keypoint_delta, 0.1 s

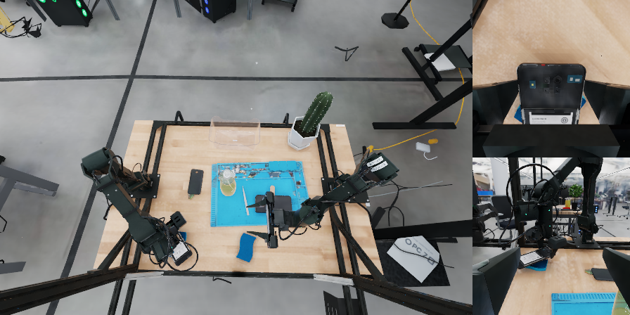R 55 705 77, -100 0 0, 0 -1 100, 79. L -284 886 42, -1 100 0, 77 1 63, 77. Camera 929, 1 91 41, 100 -1 0

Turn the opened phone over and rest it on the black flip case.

R500500500500500495500500504 L506477510512494478544502493
